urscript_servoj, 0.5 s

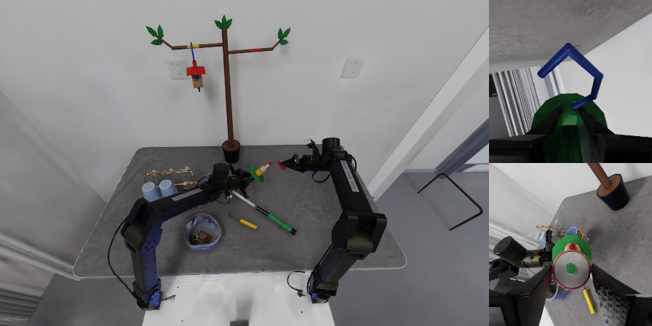R joints -9 94 92 -53 -62 -3, 400 -211 301, 38 83 -41, 44 -55 -71, 46. L joints -36 108 76 11 21 -156, 414 -82 205, 47 -81 -36, 88 41 24, 16. Camera -125 -22 880, 68 -3 -73, -4 -100 1
servoj([-0.1515, 1.6392, 1.6026, -0.9171, -1.0856, -0.0530]) # right
rq_move(132) # right
servoj([-0.6367, 1.8850, 1.3289, 0.1900, 0.3704, -2.7187]) # left
rq_move(212) # left

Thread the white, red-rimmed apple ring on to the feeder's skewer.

servoj([-0.0842, 1.7154, 1.6823, -0.8212, -1.0330, 0.0622]) # right
rq_move(255) # right
rq_move(255) # left
